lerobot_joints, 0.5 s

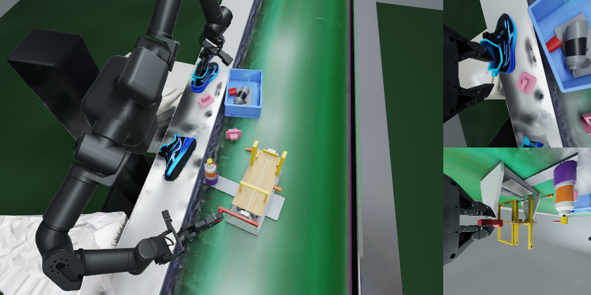R joints 33 -62 11 -106 55 -15 -38, 354 -215 171, 72 69 0, -1 0 100, 20. L joints 12 140 -50 -125 96 32 -19, 66 528 171, -34 -2 -94, -25 -96 11, 60. Camera 441 -513 1197, -13 50 -86, 97 24 -1
{"right_j1.pos": 32.7, "right_j2.pos": -62.1, "right_j3.pos": 10.9, "right_j4.pos": -106.1, "right_j5.pos": 55.4, "right_j6.pos": -14.7, "right_j7.pos": -38.3, "right_grip.pos": 19, "left_j1.pos": 12.2, "left_j2.pos": 139.9, "left_j3.pos": -49.6, "left_j4.pos": -124.8, "left_j5.pos": 96.1, "left_j6.pos": 31.9, "left_j7.pos": -18.7, "left_grip.pos": 55}

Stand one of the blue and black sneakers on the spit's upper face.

{"right_j1.pos": 32.7, "right_j2.pos": -62.1, "right_j3.pos": 10.9, "right_j4.pos": -106.1, "right_j5.pos": 55.4, "right_j6.pos": -14.7, "right_j7.pos": -38.3, "right_grip.pos": 0, "left_j1.pos": 12.5, "left_j2.pos": 139.3, "left_j3.pos": -51.5, "left_j4.pos": -123.8, "left_j5.pos": 93.6, "left_j6.pos": 31.0, "left_j7.pos": -20.1, "left_grip.pos": 56}
